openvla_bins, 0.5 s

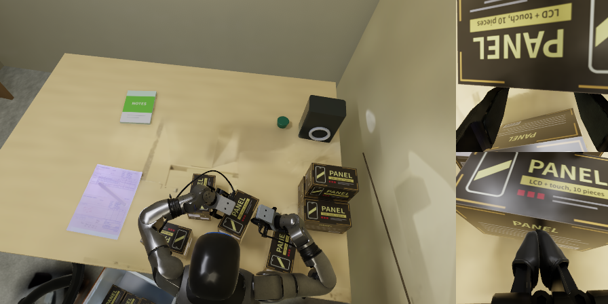R 93 257 1036, -77 12 63, 27 -83 49, 0. L -7 214 1059, 50 45 74, -44 87 -23, 67. Camera 1121, 2 -53 -85

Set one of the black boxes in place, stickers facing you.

125 96 158 142 119 114 0 128 107 149 132 97 91 205
